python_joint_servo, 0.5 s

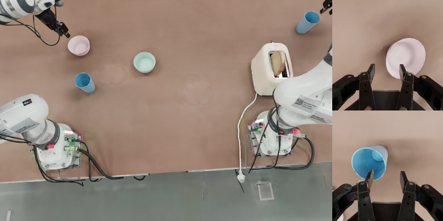R joints -27 32 -11 -93 16 119 -44, 554 -891 145, 0 16 -99, 1 -99 -16, 49. L joints 28 24 -27 -119 -3 135 33, 549 509 92, -12 -23 -97, -45 -85 26, 50. Camera -220 -9 1079, 29 -1 -96, -6 -100 -1
right.servo_j([-0.475, 0.558, -0.191, -1.625, 0.274, 2.073, -0.764])
right.gripper.move(0.049)
left.servo_j([0.480, 0.418, -0.471, -2.084, -0.055, 2.352, 0.583])
left.gripper.move(0.050)

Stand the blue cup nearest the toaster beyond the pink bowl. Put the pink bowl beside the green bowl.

right.servo_j([-0.473, 0.552, -0.193, -1.632, 0.272, 2.076, -0.762])
left.servo_j([0.497, 0.438, -0.480, -2.057, -0.064, 2.316, 0.627])
